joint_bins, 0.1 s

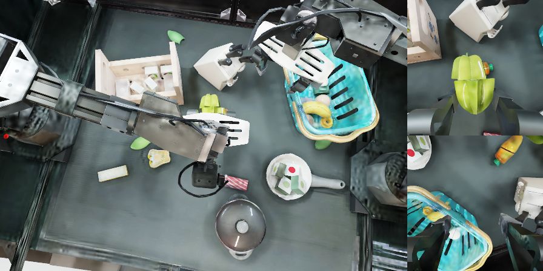R joints -23 5 0 -1 86 98, 143 -115 209, 3 -5 -100, 50 87 -3, 62. L joints -6 22 -9 26 80 72, 54 6 155, 43 -2 -90, 10 -99 7, 44. Camera -128 -4 720, 24 4 -97, 17 -99 0

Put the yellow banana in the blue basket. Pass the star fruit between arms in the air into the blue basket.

130 135 117 130 130 118 255 127 131 122 133 128 145 0
